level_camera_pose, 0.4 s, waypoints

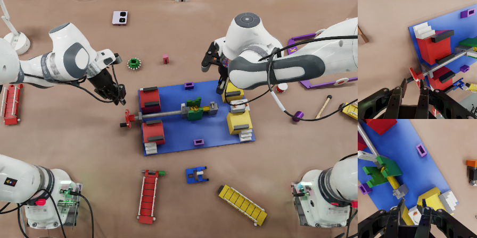R 166 889 473, -6 100 -8, 38 9 92, 40. L -244 901 414, 33 90 -30, 91 -39 -16, 29. Camera 1027, -1 94 35, 100 1 0
R542722368494600492538509592040 L439725354533590470591461484029

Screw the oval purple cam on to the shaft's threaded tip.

R554724372495599488570512570040 L434728349554583486575445464029
